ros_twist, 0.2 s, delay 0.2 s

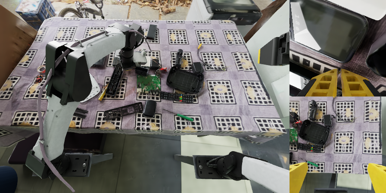R 275 -358 308, 46 0 -89, 0 -100 0, 94. L 479 94 13, 21 13 -97, -94 -26 -24, 4. Camera 54 -5 542, 42 0 -91, 2 -100 0

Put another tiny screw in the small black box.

right_twist: {linear: {x: 0.000, y: 0.000, z: 0.000}, angular: {x: 0.00, y: 0.00, z: 0.00}}
right_gripper: {position: 0.094}
left_twist: {linear: {x: -0.002, y: 0.002, z: 0.001}, angular: {x: 0.00, y: -0.01, z: 0.00}}
left_gripper: {position: 0.000}
